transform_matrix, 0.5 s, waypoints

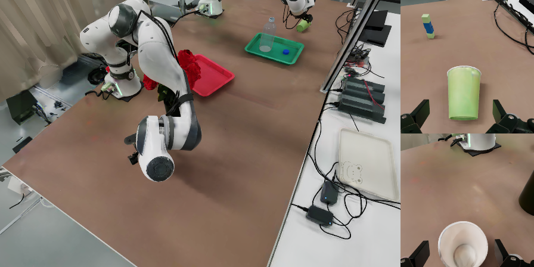R 409 -849 110, -62 37 -69, 50 87 2, 88. L 687 546 88, 19 72 -66, 97 -25 0, 88. Camera 856 -1151 856, -32 51 -80, 87 50 -2
right matrix: -0.609 0.499 -0.617 0.409 0.335 0.867 0.370 -0.849 0.719 0.018 -0.695 0.110; gripper: 0.088
left matrix: 0.168 0.967 0.191 0.687 0.643 -0.254 0.723 0.546 0.747 0.002 -0.665 0.088; gripper: 0.088

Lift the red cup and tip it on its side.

right matrix: -0.615 0.484 -0.622 0.379 0.337 0.875 0.348 -0.834 0.713 0.005 -0.701 0.096; gripper: 0.087
left matrix: 0.171 0.967 0.187 0.687 0.648 -0.254 0.718 0.546 0.742 -0.002 -0.670 0.088; gripper: 0.087
